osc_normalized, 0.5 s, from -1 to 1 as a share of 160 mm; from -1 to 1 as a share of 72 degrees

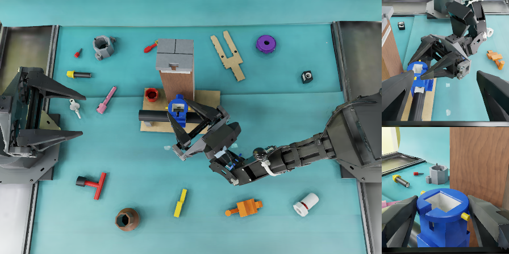R 66 39 130, 74 67 5, 67 -74 -2, 46. L -1 209 300, -1 -97 -23, -100 1 0, 60. Camera -158 -3 784, 26 2 -96, 0 -100 -2

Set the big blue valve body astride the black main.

[0.006, 0.005, -0.030, 0.000, 0.000, 0.000, 1.00, 0.000, 0.000, 0.000, 0.000, 0.000, 0.000, -0.77]
